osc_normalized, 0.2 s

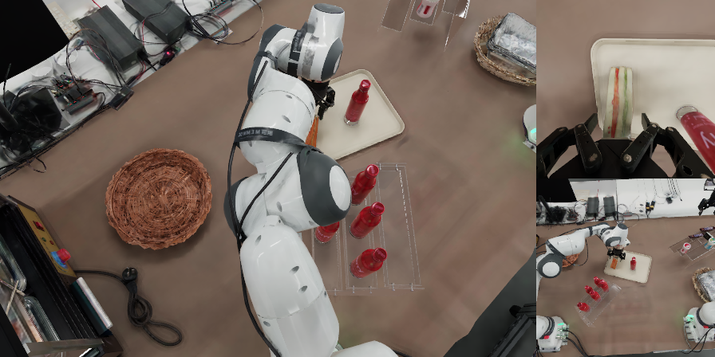R 495 -464 70, -15 22 -96, -27 -95 -18, 84. Camera 147 10 1018, 28 -26 -92, -66 -75 0

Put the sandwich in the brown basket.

[-0.005, 0.007, -0.004, 0.004, -0.002, -0.003, -0.90]
